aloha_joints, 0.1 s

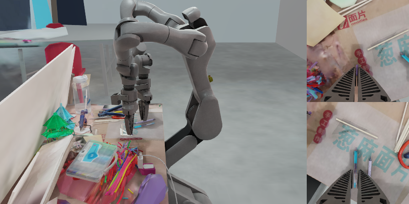R joints 55 -35 -160 -152 148 -1 -43, 69 -155 49, 0 1 -100, 39 -92 -1, 17. L joints -42 19 134 -124 -165 15 47, 162 30 51, 0 0 -100, -45 -89 0, 5. Base. Camera 273 1745 845, -13 -93 -34, -99 14 0
[-0.729, 0.335, 2.332, -2.167, -2.887, 0.257, 0.828, 0.04, 0.957, -0.619, -2.795, -2.651, 2.575, -0.012, -0.752, 0.14, 0.000, 0.000, 0.000]

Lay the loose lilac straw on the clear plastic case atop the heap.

[-0.786, 0.410, 2.371, -2.203, -2.840, 0.312, 0.805, 0.00, 1.001, -0.592, -2.782, -2.604, 2.561, -0.124, -0.710, 0.16, 0.000, 0.000, 0.000]
